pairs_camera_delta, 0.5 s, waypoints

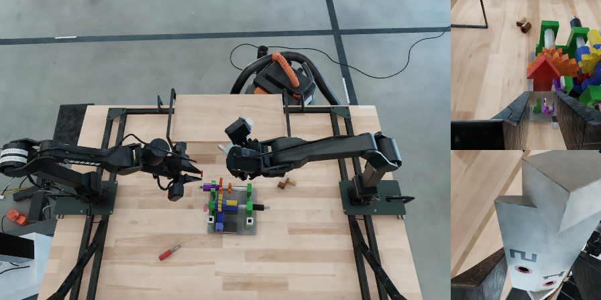R 44 -33 883, -36 -40 84, -49 -69 -54, 48. L -90 84 948, 83 26 49, 1 87 -49, 19. Camera 1042, -2 -43 -90

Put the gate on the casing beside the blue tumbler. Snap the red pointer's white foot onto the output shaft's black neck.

R: position x=-3 y=+15 z=-4 rotation rx=+3.7 ry=+4.8 rz=-8.4 grip=-13 | L: position x=-4 y=+32 z=+15 rotation rx=+4.5 ry=+6.8 rz=+0.7 grip=-12
